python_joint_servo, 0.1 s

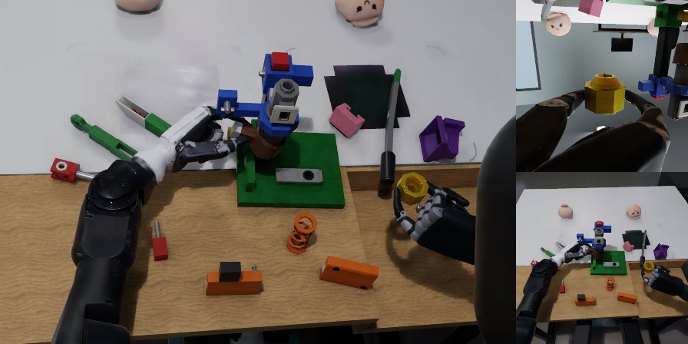R joints -22 -51 44 -12 -120 8 -28, 421 -164 139, 96 26 -10, -26 97 -1, 39, tips -3 91 169, -5 148 186, -16 93 120, -33 96 122, -55 97 120. L joints -38 18 -9 35 -21 -3 -36, 532 71 125, -20 -98 6, 98 -20 4, 16, tips 0 114 157, 0 155 167, 8 104 106, 27 105 107, 46 109 110. Camera 3 195 849, 53 -16 -83, -9 -99 13
right.servo_j([-0.384, -0.899, 0.774, -0.215, -2.100, 0.143, -0.489])
right.gripper.move(0.039)
right.move_thumb(-0.003, 0.091, 0.169)
right.move_index(-0.005, 0.148, 0.186)
right.move_middle(-0.016, 0.093, 0.120)
right.move_ring(-0.033, 0.096, 0.122)
right.move_little(-0.055, 0.097, 0.120)
left.servo_j([-0.660, 0.313, -0.155, 0.610, -0.363, -0.051, -0.634])
left.gripper.move(0.016)
left.move_thumb(0.000, 0.114, 0.157)
left.move_index(0.000, 0.155, 0.167)
left.move_middle(0.008, 0.104, 0.106)
left.move_ring(0.027, 0.105, 0.107)
left.move_little(0.046, 0.109, 0.110)

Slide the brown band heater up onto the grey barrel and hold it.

right.gripper.move(0.000)
right.move_thumb(-0.003, 0.091, 0.170)
left.servo_j([-0.641, 0.292, -0.152, 0.647, -0.370, -0.065, -0.634])
left.gripper.move(0.000)
left.move_index(0.000, 0.156, 0.167)
